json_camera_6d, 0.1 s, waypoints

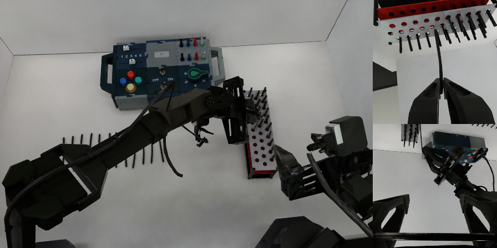R 200 39 582, -28 -44 85, -95 27 -18, 71. L 172 -18 789, 68 15 71, -3 -97 23, 3. Camera 931, -2 -43 -90
{"right": {"position": [0.200, 0.039, 0.582], "rotation": [0.154, 0.857, 0.493, -0.946, 0.272, -0.176], "gripper": 0.071}, "left": {"position": [0.172, -0.018, 0.789], "rotation": [-0.730, 0.180, 0.660, -0.028, -0.972, 0.234], "gripper": 0.003}}

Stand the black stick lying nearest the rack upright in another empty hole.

{"right": {"position": [0.200, 0.039, 0.581], "rotation": [0.154, 0.856, 0.493, -0.946, 0.272, -0.177], "gripper": 0.071}, "left": {"position": [0.189, -0.027, 0.792], "rotation": [-0.730, 0.263, 0.630, -0.075, -0.948, 0.308], "gripper": 0.000}}
